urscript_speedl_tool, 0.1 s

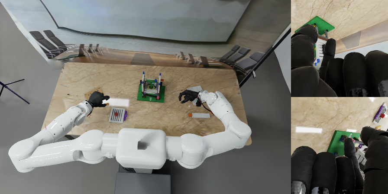R 247 1156 579, -88 30 -36, 17 -51 -84, 23, tips 9 -130 187, 11 -162 187, -3 -130 114, 11 -124 105, 25 -126 96. L -278 1069 529, 45 89 6, 22 -17 96, 25, tips -15 140 200, -14 163 188, -25 138 99, -4 131 97, 12 130 94. Camera 1308, -1 88 47, 100 1 0

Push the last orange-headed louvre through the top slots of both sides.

speedl(in_tool([0.024, 0.031, -0.005, 0.04, 0.56, -0.09]), a=5) # right
rq_move(187) # right
set_thumb([0.000, 0.000, 0.000]) # right
set_index([0.000, 0.000, 0.000]) # right
set_middle([0.000, 0.000, 0.000]) # right
set_ring([0.000, 0.000, 0.000]) # right
set_little([0.000, 0.000, 0.000]) # right
speedl(in_tool([0.000, 0.000, 0.000, 0.00, 0.00, 0.00]), a=5) # left
rq_move(188) # left
set_thumb([0.000, 0.000, 0.000]) # left
set_index([0.000, 0.000, 0.000]) # left
set_middle([0.000, 0.000, 0.000]) # left
set_ring([0.000, 0.000, 0.000]) # left
set_little([0.000, 0.000, 0.000]) # left
